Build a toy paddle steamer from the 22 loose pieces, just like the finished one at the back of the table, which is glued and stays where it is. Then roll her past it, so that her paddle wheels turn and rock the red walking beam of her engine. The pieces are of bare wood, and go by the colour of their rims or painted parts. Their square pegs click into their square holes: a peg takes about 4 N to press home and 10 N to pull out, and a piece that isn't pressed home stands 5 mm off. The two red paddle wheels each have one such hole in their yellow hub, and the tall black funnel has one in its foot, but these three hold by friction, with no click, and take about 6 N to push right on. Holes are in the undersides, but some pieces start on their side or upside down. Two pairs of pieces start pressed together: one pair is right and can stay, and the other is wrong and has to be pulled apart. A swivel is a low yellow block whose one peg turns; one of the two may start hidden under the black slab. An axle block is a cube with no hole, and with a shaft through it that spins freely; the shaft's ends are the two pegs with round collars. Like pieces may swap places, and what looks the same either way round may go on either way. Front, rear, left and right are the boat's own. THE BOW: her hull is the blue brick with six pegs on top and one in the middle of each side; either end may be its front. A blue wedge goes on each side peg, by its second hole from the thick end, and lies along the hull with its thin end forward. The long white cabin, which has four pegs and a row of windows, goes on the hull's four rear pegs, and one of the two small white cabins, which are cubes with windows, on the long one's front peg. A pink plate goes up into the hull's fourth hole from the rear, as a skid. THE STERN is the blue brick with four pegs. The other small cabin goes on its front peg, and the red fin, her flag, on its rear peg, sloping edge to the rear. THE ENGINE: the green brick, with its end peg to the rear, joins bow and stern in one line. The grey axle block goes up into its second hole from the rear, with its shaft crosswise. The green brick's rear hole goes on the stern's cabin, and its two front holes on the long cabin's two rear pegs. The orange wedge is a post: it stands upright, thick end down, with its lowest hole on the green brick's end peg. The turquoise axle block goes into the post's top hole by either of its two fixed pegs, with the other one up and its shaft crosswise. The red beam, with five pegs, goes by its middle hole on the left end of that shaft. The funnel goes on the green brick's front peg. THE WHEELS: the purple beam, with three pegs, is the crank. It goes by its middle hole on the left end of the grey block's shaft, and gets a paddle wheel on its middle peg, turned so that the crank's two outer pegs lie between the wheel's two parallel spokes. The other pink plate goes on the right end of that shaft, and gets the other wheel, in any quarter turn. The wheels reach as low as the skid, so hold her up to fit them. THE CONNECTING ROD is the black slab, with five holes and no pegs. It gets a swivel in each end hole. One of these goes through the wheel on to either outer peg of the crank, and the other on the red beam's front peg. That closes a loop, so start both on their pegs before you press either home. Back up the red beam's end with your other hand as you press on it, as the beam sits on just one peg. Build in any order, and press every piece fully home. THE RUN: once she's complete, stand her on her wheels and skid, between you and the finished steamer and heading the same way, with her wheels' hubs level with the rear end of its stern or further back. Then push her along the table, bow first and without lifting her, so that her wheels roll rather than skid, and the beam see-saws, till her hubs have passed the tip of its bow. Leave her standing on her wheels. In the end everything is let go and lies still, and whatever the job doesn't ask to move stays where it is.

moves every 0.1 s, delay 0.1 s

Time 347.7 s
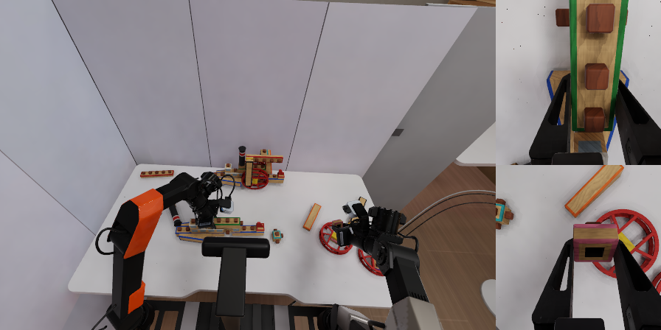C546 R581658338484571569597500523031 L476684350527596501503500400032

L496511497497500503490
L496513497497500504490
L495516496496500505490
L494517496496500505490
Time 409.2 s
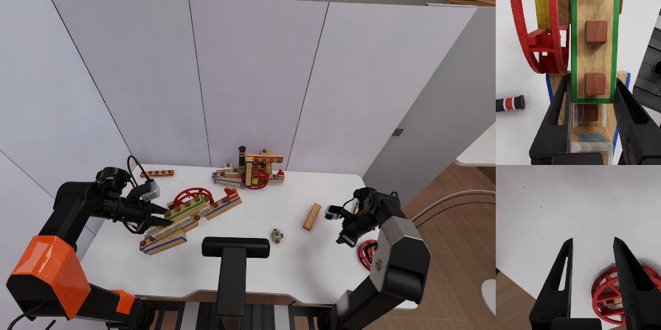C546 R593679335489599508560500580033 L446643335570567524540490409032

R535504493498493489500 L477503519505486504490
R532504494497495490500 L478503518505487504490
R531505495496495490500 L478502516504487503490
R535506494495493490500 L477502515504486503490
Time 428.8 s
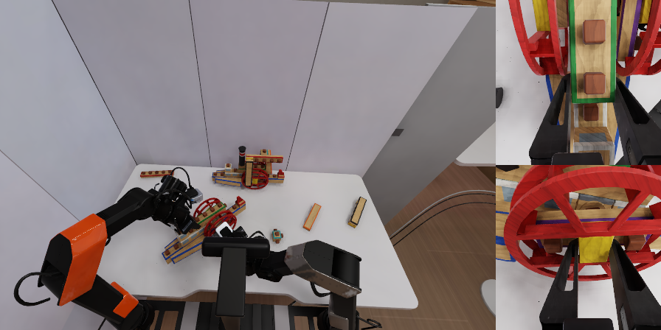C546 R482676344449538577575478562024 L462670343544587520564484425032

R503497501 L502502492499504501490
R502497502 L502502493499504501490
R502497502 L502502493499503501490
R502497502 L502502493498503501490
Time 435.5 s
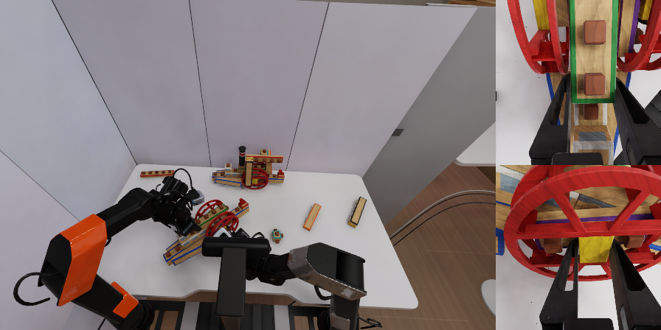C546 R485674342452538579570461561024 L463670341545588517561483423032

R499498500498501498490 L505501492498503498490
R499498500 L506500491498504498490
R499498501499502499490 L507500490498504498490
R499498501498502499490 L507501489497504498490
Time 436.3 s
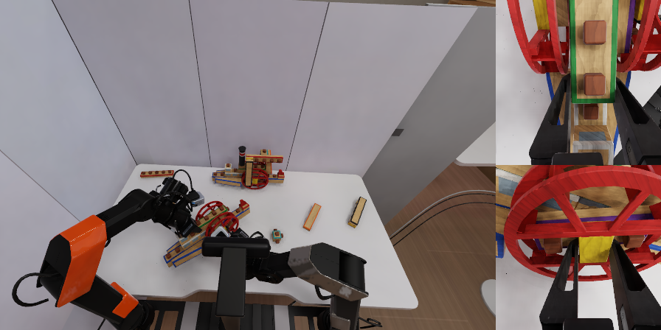C546 R484674342455542579569460561024 L464670340546587516561482423032

R494497509500501502490 L507501489497505498490
R493497509500501503490 L508501488497505498490
R493496510500501503490 L509501487496506497490
R494496508501501503490 L509501486496506497490
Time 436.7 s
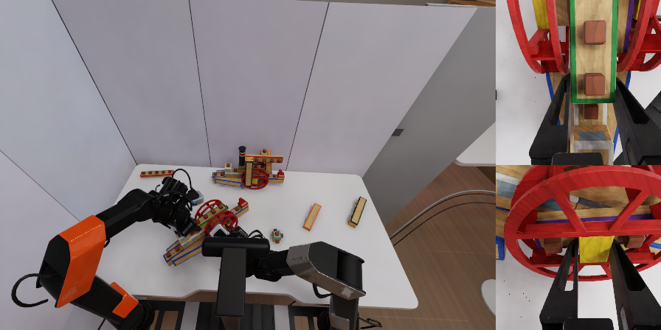C546 R484674343455542579570461560024 L463670341545587518562483423032

R495496507 L510501485496506497490
R496496506 L511501484496507497490
R497495505 L511501484495507497490
R497496505 L511501484495507497490
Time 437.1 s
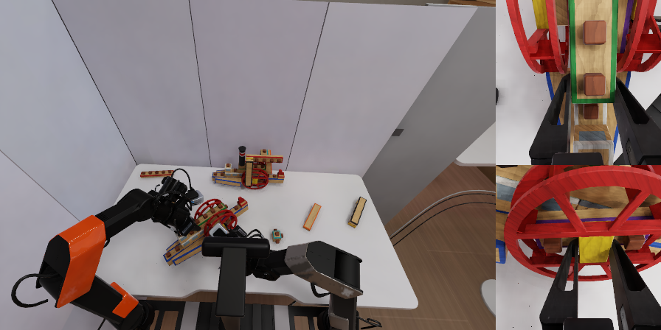C546 R483674344455542579570461560024 L463670341545587518562484424032

R497496505 L511501484495507497490
R498498502500500501490 L508502487496505498490
R500499499499500500490 L506502490497504499490
R501500498499500499490 L505502491498504499490
L503503494498503500490
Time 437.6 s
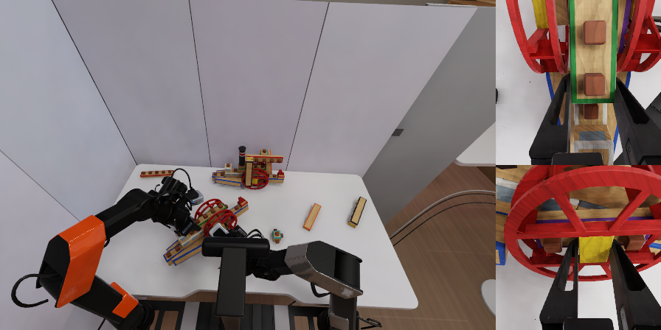C546 R483674344455542579570461560024 L463669341545587518562483423032

L501503497499502500490
L499503499500500501490
L500503499
L501502498
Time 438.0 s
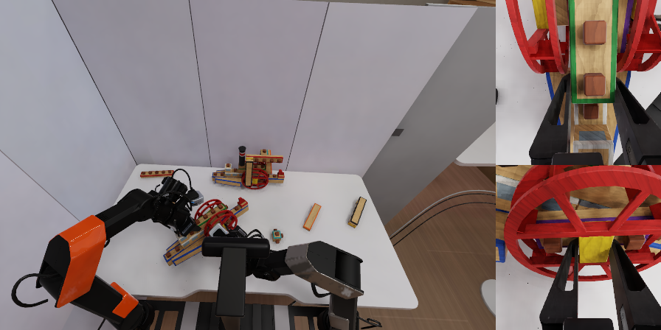C546 R483675343456542579570461560024 L463670341545588518562484423032

L502501497
L502501497
L502501497
L502501497
L502501497
L501501498
L501501498
L501501498
L501501498
L501500498
L501500498
L501500498
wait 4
R498499502501500501490 L502500497499502499490
R497498504501500502490 L503501495498502499490
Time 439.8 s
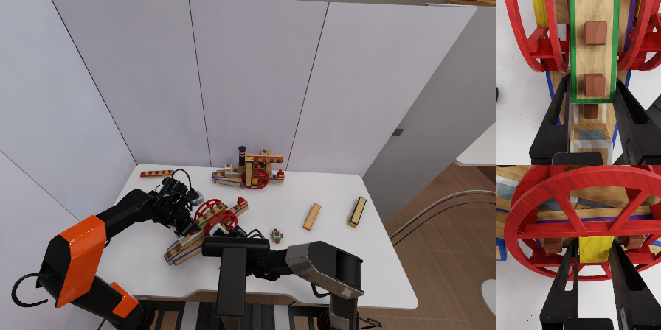C546 R483674343456543579569461560024 L463670341544588518562484423032

R496497506501500503490 L504501494498502498490
R495496507502500504490 L505500492497503498490
R494496509502500504490 L507500490497503497490
R494496509502499504490 L508501489497504497490
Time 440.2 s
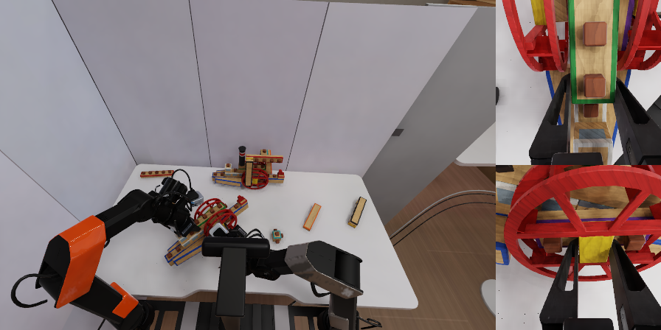C546 R483674344455541579570462560024 L463670341544588518562484423032

R495498507501499503490 L508501488497504497490
R496497505501500503490 L510500487496505496490
R496497504501500503490 L512499485496506495490
R496497505501501503490 L513499484495506495490
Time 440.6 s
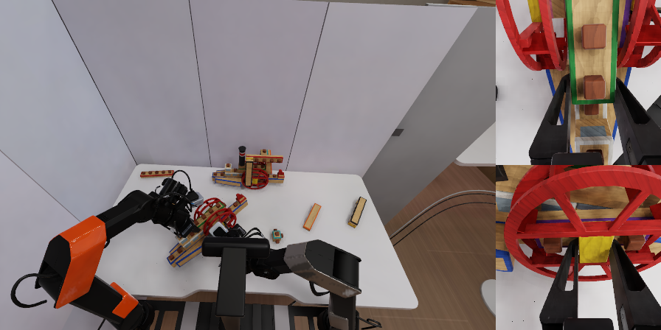C546 R482674345454540579570462560024 L462671340544588518563485424032

R496497505 L513498485495506495490
R496497505 L513498485496506495490
R498499501501500501490 L510498489497505496490
R499501499500500500490 L508498492497504496490
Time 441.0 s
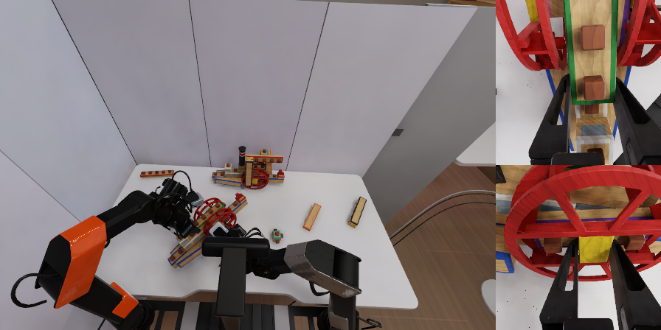C546 R482674345454540579570461560024 L462672340544588517562484423032

R500502497500499499490 L506498494498503497490
R500502498 L505498497499501498490
L503498500500500499490
L500499503501499499490
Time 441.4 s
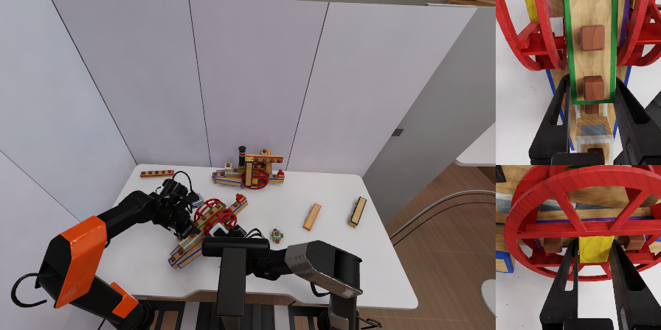C546 R483674344454540579569461561024 L462672339544588516562484423032

L500499504
L500498504
L500498504
L500498504
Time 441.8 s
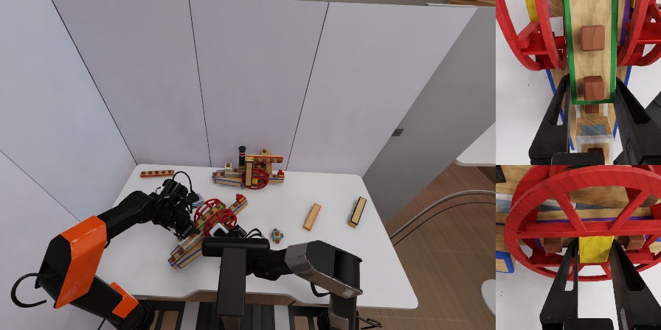C546 R483674344454540579570461561024 L462672339544588517562484423032

L500498503
L500498503
L501498503
L501498503
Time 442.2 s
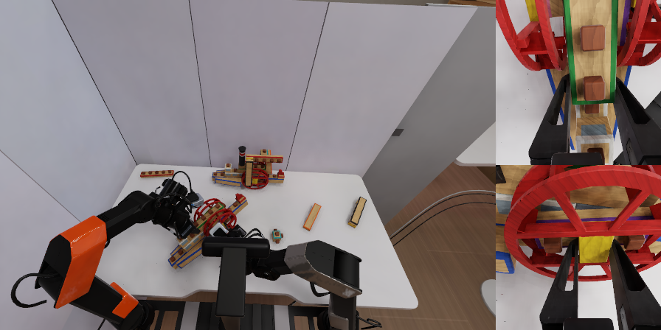C546 R482674345453540579570462560024 L462672340544588516562483423032

L501498502
L501498502
L501499502
L501499502
L500499502
hold
R500500500
R499499500
R499499500500500500514
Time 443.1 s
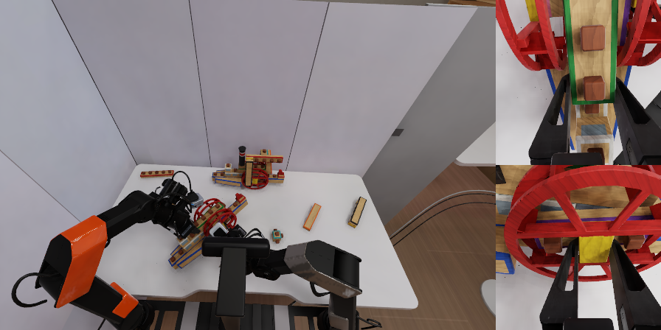C546 R482674345454540579570461560024 L462672340544588516562483423032

R499499500500500501508
R500499500500500501506
R502505499 L502497500
R503506499 L502497500
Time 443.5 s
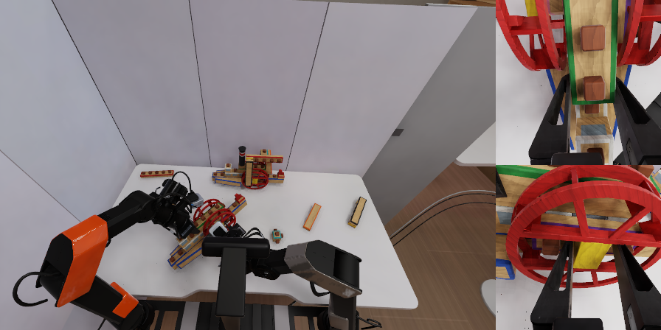C546 R482672345453538579571463560032 L462673340543589516563483424032

R502505499 L501497500
R502505499 L501497500
R502505499 L501497500
R507500490 L501497500
R512496481 L501498500
R524491481498502497500 L500498502
R533490483497503496500 L496500505502497502490
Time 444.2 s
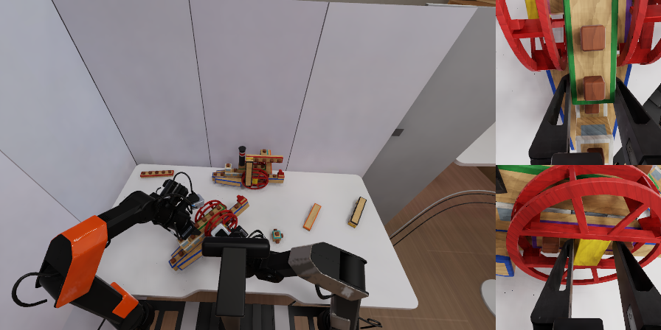C546 R486671341454540579571462560031 L463672338545588514560482423032

R529490488498503498500 L497500505501498501490
R531491493497503498500 L502497512502504501490
R536494496495504497500 L507494519503510502490
R540494498494505496500 L509495524503511502490
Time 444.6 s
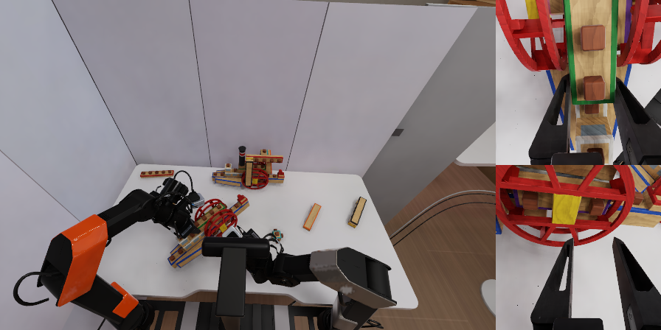C546 R498669338460545580572462558031 L464670341545588515555486418032

R540493499494506497500 L509500524501511502490
R541493499494506498500 L508503523500511503490
R540493499494506499500 L507503523500511503490
R540492500494506500500 L507504522500511502490
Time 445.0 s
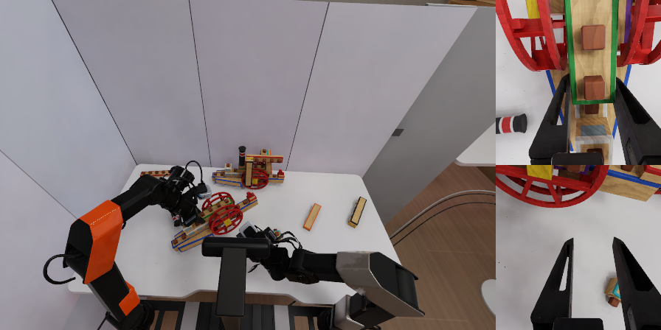C546 R513667338469553579576465554031 L467668349545589511540491409032

R540493499493506500500 L506506522501512502490
R541493499494506500500 L506507521501512502490
R540493499494506501500 L505508520500511502490
R541493499494507502500 L504510519500511502490
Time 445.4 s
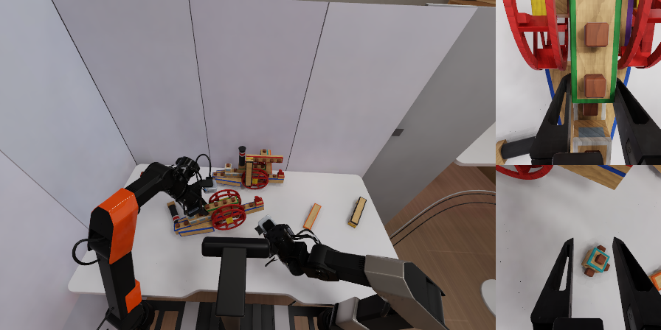C546 R526665338474560576580469552031 L470667356546589507525495403031

R541493499494507502500 L504510519500511501490
R540493499494507503500 L504513518500511501490
R540494499495507503500 L504514517500512501490
R540494499495507503500 L503515517500512501490
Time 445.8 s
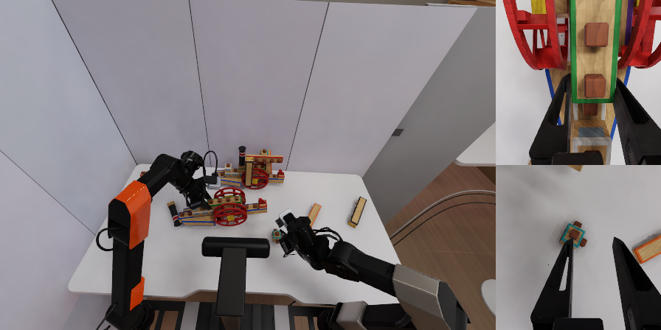C546 R542663339479566572586477546031 L472669364546589502504500400032

R541495498495507503500 L506517515500509500490
R541494499496508504500 L508520513499507500490
R541495498496508505500 L509519510499507500490
R540495498496508505500 L509515506498504500490
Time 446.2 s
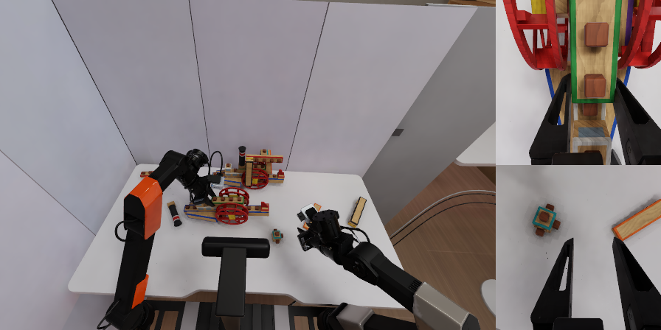C546 R557661339481569569591485540031 L475674369547588499492503400032

R541495498496509505500 L508512503
R537496499497509505500 L508509500
R525498499498507503500 L507506498
R520499498498505503500 L503504497
